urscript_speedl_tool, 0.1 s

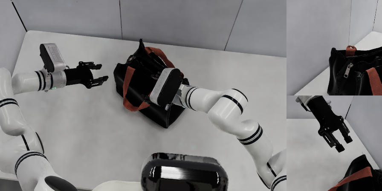R 24 976 492, -52 69 50, 43 -28 86, 60. L -139 1031 570, 77 50 40, 46 0 -89, 42. Camera 1224, 0 90 43, 100 0 0

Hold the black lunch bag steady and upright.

speedl(in_tool([0.018, 0.102, 0.078, -0.27, -0.32, -0.20]), a=5) # right
rq_move(0) # right
speedl(in_tool([0.000, 0.000, 0.000, 0.00, 0.00, 0.00]), a=5) # left
rq_move(75) # left
